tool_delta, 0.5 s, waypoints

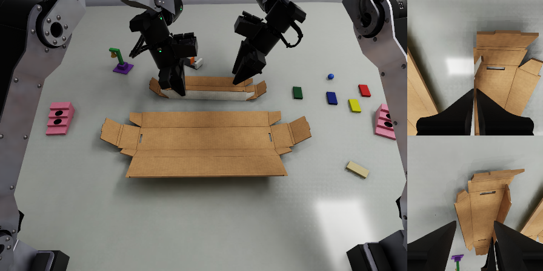R 83 430 540, -51 85 -12, -6 -17 -98, 52. L -55 448 499, 30 95 -10, 5 10 99, 2. Camera 471, 0 78 62, 100 0 0

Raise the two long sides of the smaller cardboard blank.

R493517498507497495535 L503498507501500500498
